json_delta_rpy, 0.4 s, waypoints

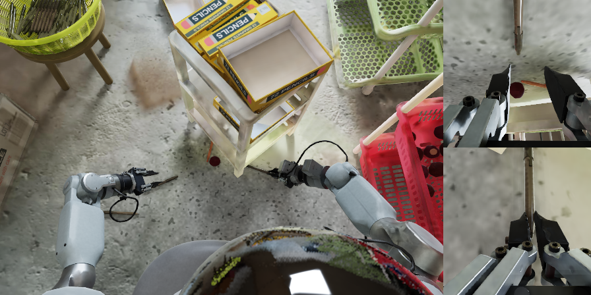R 445 -103 21, 18 66 -73, 97 -25 1, 7. L 372 289 67, 36 -55 -75, 88 48 8, 31. Camera 115 38 1232, 32 3 -95, 11 -99 0

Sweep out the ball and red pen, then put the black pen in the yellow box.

{"right": {"position": {"x": -27.4, "y": -64.5, "z": 21.6}, "rotation": {"roll": 3.9, "pitch": -0.8, "yaw": -8.5}, "grip": 0.00}, "left": {"position": {"x": -26.7, "y": 33.0, "z": 6.3}, "rotation": {"roll": 4.2, "pitch": 6.6, "yaw": 2.9}, "grip": 0.30}}
